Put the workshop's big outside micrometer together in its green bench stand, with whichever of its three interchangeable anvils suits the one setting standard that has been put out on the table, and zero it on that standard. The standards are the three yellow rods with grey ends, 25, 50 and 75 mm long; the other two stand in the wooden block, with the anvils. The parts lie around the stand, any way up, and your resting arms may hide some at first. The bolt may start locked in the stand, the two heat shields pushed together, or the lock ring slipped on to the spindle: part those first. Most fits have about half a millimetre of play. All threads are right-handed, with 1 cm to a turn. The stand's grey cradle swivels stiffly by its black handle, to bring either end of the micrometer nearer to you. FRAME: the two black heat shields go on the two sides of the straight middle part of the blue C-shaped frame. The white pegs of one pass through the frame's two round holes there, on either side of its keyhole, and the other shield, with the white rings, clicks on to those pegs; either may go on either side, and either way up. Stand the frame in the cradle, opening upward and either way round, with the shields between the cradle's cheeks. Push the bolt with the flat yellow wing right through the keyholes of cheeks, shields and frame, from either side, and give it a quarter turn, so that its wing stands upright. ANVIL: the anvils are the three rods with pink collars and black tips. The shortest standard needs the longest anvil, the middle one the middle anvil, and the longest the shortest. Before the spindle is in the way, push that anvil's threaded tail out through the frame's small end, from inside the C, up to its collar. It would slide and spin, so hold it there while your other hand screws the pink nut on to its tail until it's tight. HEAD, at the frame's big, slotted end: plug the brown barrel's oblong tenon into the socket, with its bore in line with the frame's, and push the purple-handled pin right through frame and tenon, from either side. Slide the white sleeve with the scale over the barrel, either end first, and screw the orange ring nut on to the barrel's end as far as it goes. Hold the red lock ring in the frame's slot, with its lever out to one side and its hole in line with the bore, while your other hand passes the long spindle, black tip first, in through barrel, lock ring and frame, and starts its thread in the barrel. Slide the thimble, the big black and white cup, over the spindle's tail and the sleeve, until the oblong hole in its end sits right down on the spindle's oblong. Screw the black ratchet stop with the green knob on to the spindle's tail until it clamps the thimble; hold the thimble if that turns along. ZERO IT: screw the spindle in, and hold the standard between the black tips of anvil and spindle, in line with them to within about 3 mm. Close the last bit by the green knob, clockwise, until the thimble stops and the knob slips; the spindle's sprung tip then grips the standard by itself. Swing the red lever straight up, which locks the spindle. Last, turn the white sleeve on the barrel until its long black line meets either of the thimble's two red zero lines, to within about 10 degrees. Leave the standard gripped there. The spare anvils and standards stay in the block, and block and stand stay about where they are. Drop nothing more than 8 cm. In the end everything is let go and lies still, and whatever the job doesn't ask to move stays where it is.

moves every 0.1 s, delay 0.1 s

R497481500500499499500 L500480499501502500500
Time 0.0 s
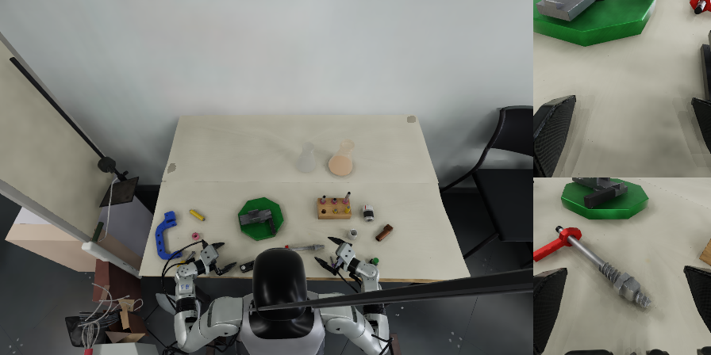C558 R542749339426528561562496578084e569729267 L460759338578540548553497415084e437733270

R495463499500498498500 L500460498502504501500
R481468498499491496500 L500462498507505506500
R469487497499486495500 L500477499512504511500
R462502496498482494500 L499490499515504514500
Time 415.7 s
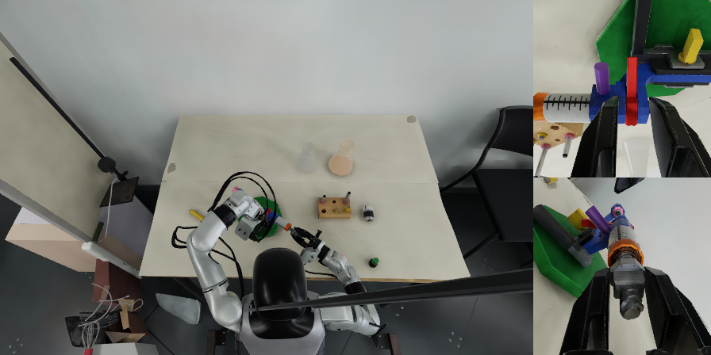C558 R516737351423497563543423548023e567734280 L490730359514595527421494561021e454677322

R499500501467498527490
R499500501467498528490
R499500500467498528490
R499500500468498528490
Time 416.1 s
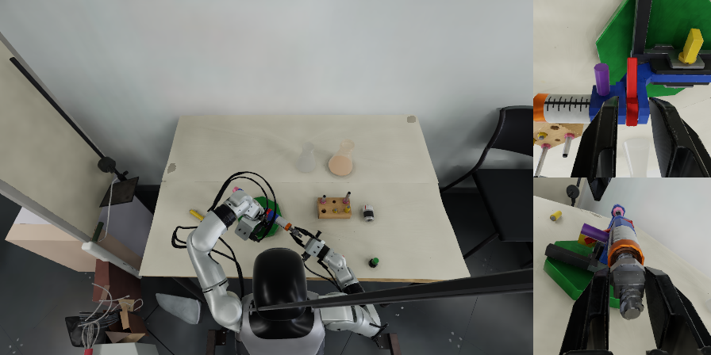C558 R516737351423497564560464572023e567734280 L490730359514595527421494561021e454677322

R499500500468498527490
R499500500468498527490
R499500500468498527490
R499500500468498528490
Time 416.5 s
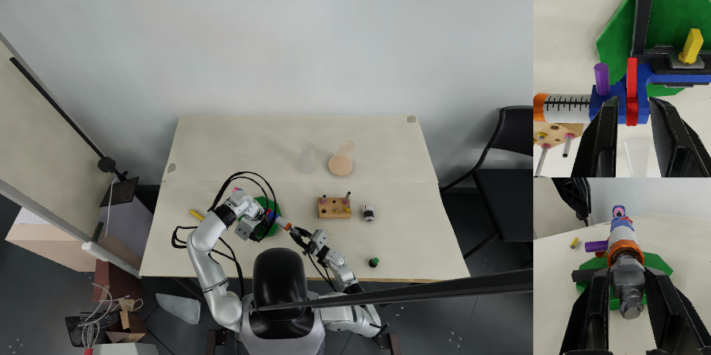C558 R516737351423498563562514577023e567734279 L490730359514595527421494561021e454677322

R499499500467498528490
R499499500467498527490
R499499500468498527490
R499499500469498527490
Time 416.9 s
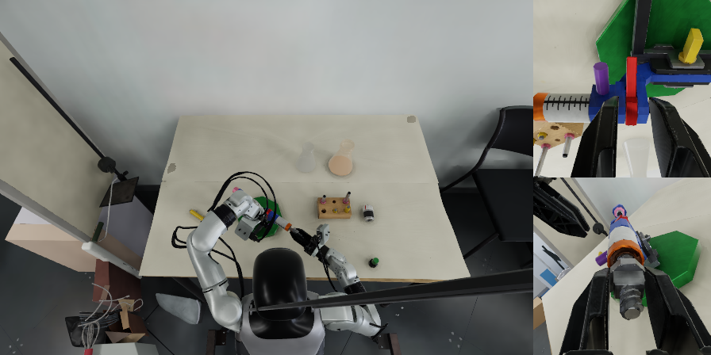C558 R516737351422499563549562562023e567734280 L490730359514595527421494561021e454677322

R499499501468498528490
R499499501468498528490
R499499500479499518490
R500499500490499509490
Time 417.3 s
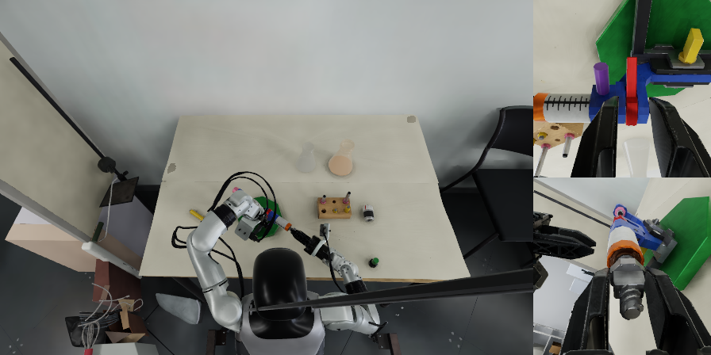C558 R515737351422499562525591533023e567734281 L490730359514595527421494561021e454677322

R500499500498500502490
hold
R500499501500500500518
R500499500500500500518
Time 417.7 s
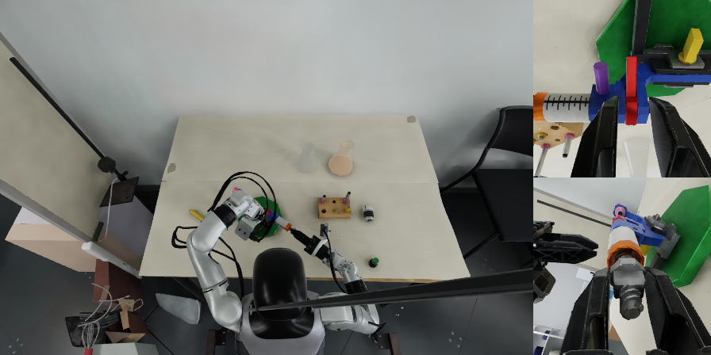C558 R515737351422499562521594528024e567734281 L490730359514595527421494561021e454677322

R500498500500500500514
R501497501
R500497501
R500498501
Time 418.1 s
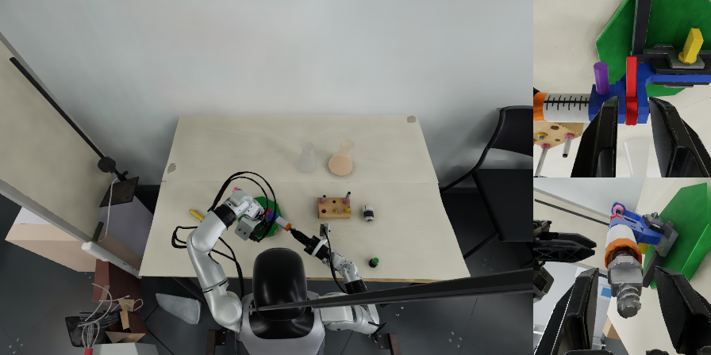C558 R515737351422500562521594527039e567734281 L490730359514595527421494561021e454677322

R500498501
R504498498
R506499495
R507500493
R507500494
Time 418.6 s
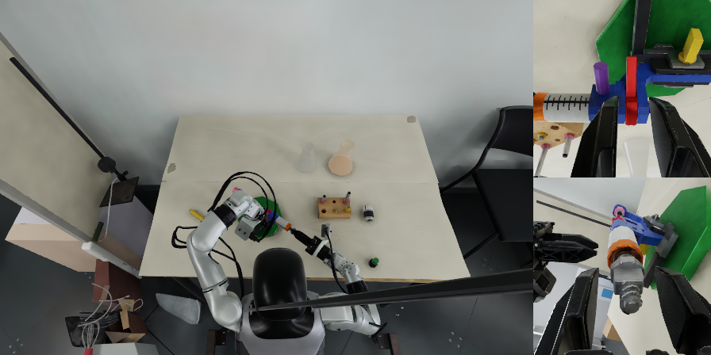C558 R517737350422499563521594527039e567734280 L490730359514595527421494561021e454677322

R506500494e497502493
R506501493e495503493
R506502494
R504503496
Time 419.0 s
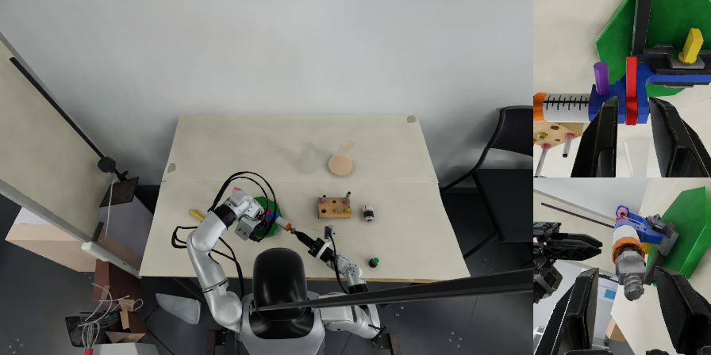C558 R519736349422498563520594528039e567734278 L490730359514595527421494561021e454677322

R501502497
R500503498
R500503498
R500504499
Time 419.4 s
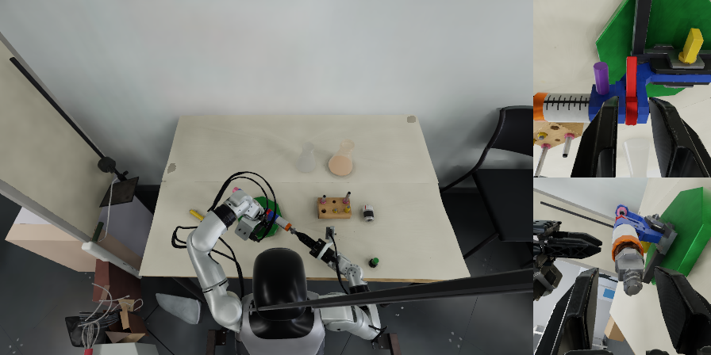C558 R519736348422498563520594528039e567734278 L490730359514595527421494561021e454677322

R500503499
R501503499
R501503499
hold
hold
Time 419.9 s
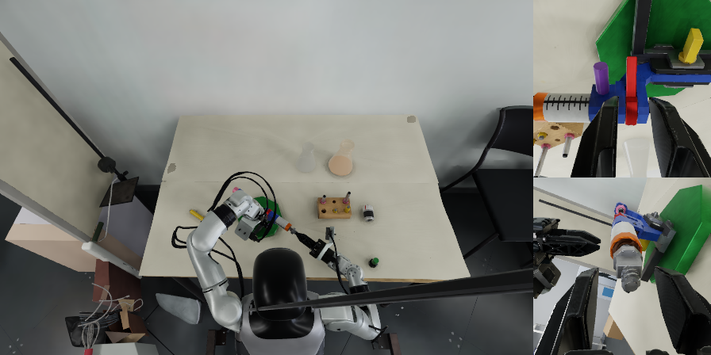C558 R519737348422499562521594528039e567734277 L490730359514595527421494561021e454677322

hold
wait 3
R511497503500503493519
R523495505500505485518
R530493507501506482509
